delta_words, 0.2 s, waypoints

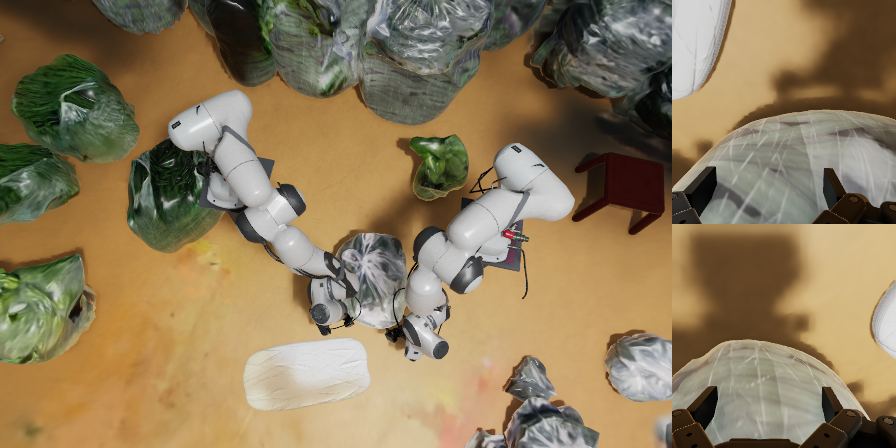R 279 1767 160, -31 89 34, -82 -7 -57, 88. L 70 1737 215, 28 95 16, -50 0 87, 88. Camera 1901, 2 95 32, 100 -2 0

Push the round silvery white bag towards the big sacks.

R right 2 up 2 away 2 tipaway 0 L left 1 up 1 away 1 tipaway 0 open 1
